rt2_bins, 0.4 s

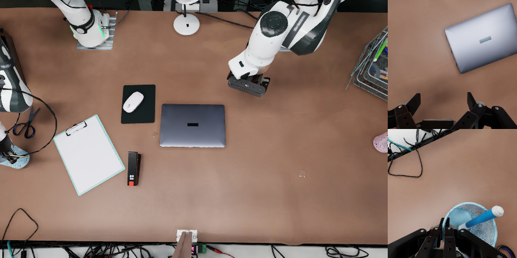R 688 -715 103, 34 -21 -92, -54 -84 0, 7. L 419 225 224, 0 0 -100, -36 -93 0, 88. Camera 858 28 1039, -31 0 -95, -1 100 0

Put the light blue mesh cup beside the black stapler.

0 128 128 137 128 129 129 254 128 128 128 128 128 128 0
